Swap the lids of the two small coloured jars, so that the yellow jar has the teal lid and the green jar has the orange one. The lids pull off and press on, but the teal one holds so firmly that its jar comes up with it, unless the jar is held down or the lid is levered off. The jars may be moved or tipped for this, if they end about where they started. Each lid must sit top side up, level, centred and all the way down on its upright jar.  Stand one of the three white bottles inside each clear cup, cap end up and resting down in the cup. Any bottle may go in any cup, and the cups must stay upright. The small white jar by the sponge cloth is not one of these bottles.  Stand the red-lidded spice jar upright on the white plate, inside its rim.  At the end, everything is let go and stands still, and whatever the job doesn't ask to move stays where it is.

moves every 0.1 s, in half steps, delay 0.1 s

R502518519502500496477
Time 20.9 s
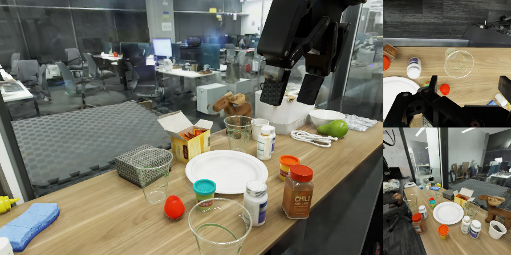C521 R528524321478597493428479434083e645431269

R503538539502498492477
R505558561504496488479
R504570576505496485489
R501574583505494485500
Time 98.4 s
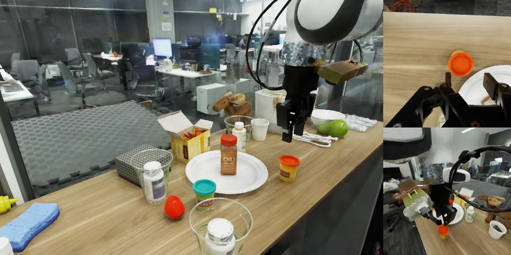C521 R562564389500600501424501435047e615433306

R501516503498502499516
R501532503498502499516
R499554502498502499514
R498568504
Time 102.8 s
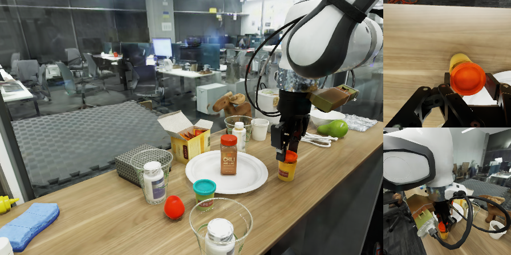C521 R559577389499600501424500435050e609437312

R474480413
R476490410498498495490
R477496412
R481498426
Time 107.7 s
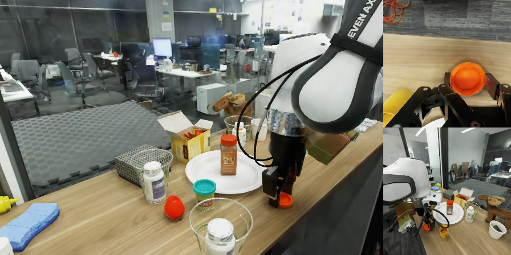C521 R549592367500600501426501433053e601439313

R503498499500498500513
hold
hold
hold
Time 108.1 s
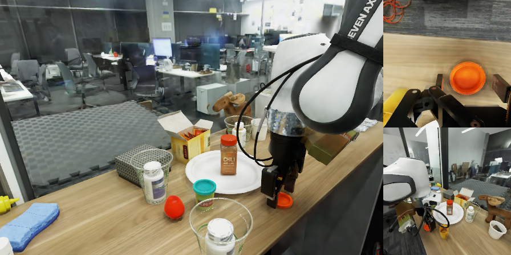C521 R549592367500600501426501432069e601439313

hold
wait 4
R499472497
R496446498498502499500
R479410496500508500500
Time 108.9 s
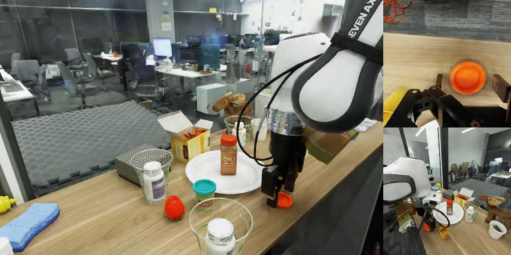C521 R549591367501600500427501432069e602439312

R459380497500516500500
R435388496500524500500
R420408495500530500500
R415434495500532500500
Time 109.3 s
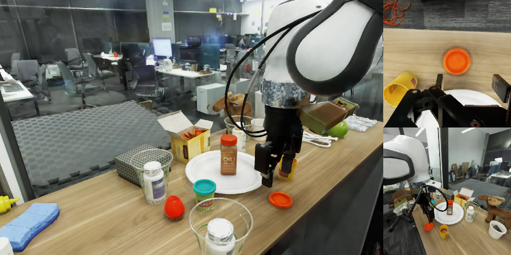C521 R544577366501600500423501436069e607435305

R406466495500536500500
R399486496500538500500
R398500498498536499500
R393512500498538499500
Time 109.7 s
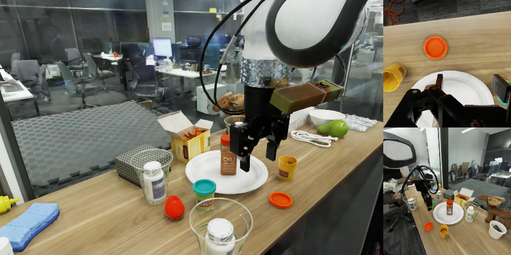C521 R533568365500600501414500449069e606434303

R391522503498538499500
R394526505498536499500
R417526505496528498500
R428532504496524498500
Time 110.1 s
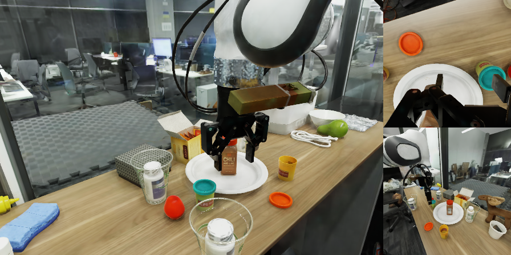C521 R520568364500600501407500463069e600437305

R439536505496520498500
R445538503496518498500
R448538501496516498500
R453536499498514499500
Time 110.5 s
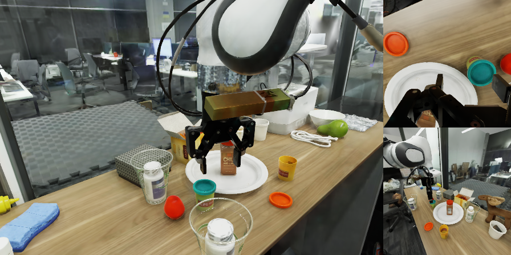C521 R514570365500600501405500470069e596439307

R458532499498514499500
R461530498498512499500
R462528499498512499500
R464528500498512499500
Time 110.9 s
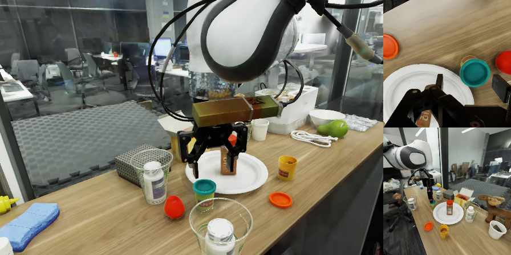C521 R510573364500600501403501475069e592442308

R469526500498510499500
R473524500498508499500
R479522501498508499500
R481520502498506499500
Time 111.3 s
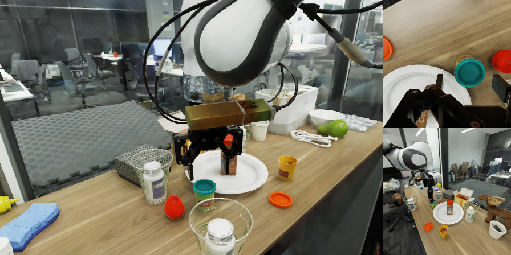C521 R508574364500600501403501477069e590443309

R484518501498506499500
R484518501498506499500
R485518499498506499500
R485518499
R485518499
R485518499
R485518499
R487518500
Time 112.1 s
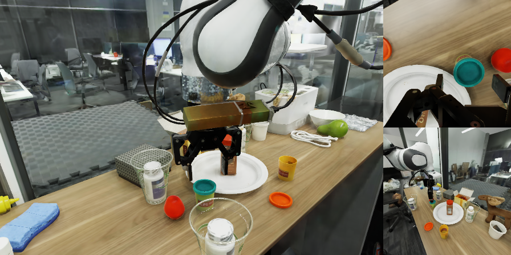C521 R507574365501600501402501478069e590443309

R489514499
R494508499
R496502500
R496498498
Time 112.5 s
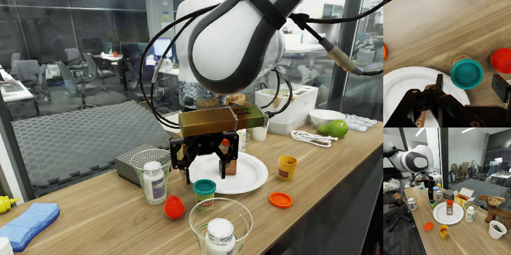C521 R506576365501600501402501480069e588445310

R496498498
R499498497
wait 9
R501508498
R501518498
R500530500
R500538500
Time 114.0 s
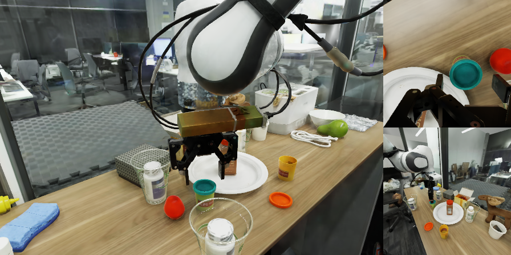C521 R506577364501600500402501480069e587445310

R497540501
R494532504
R490528506
R487524507502500505500
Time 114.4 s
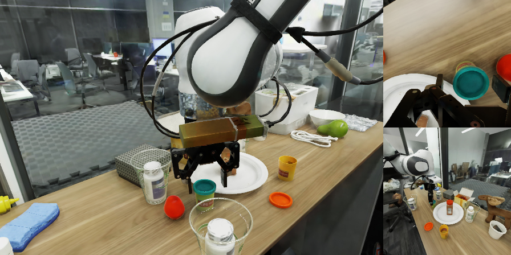C521 R507582363503600499402503480069e586447311

R487524507502500505500
R487524509504500506500
R487526509504500506500
R488522510504500506500
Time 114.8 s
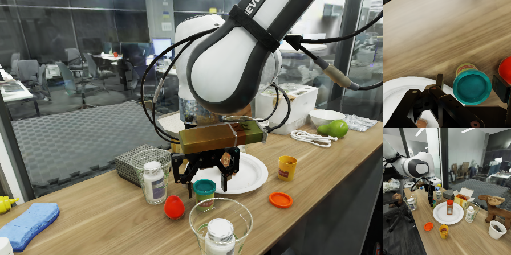C521 R507584363503600499402503480069e585448312

R489516508502500505500
R489510508502500505500
R488508510504500506500
R489506508504500506500
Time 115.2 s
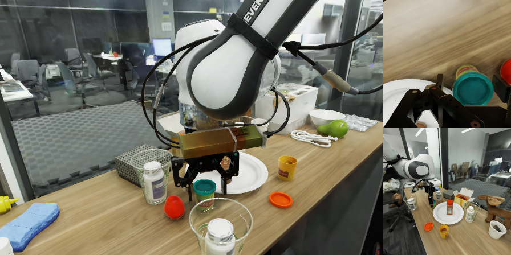C521 R507586363503600499402503480069e584449313

R489506508504500506500
R491506509502500505500
R491506509502500505500
R491506509502500505500
R491506509502500505500
R492506507502500505500
R492506507
R494506504
R496504503
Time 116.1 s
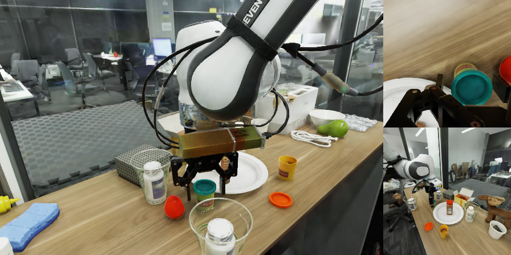C521 R506586364502600499402502481069e584449313

R496502503
R496502503
R496500503
R496500503
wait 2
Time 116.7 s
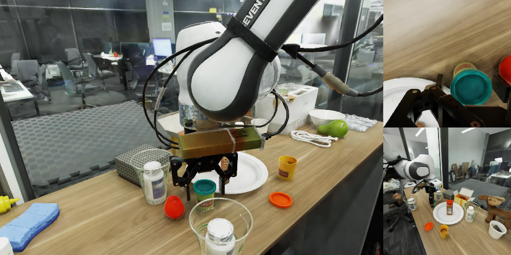C521 R506586364501600499402501481069e583449313

hold
hold
hold
hold
hold
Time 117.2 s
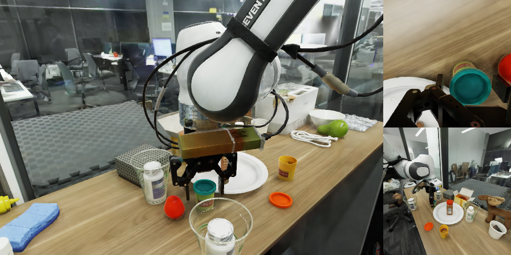C521 R506586364501600500402501481069e583449313

R501502498500498500460
R501500498500498500460
R501500498500500500460
R501500498500500500460
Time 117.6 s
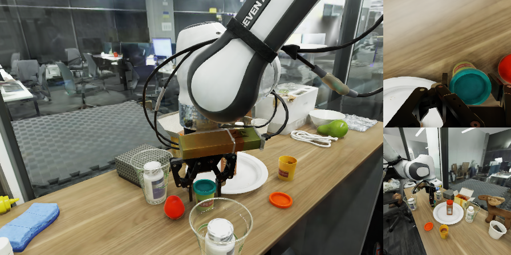C521 R505587364501600499402501480053e583449313

R503500499500500500460
R503500499500500500460
R503500499500500500460
hold
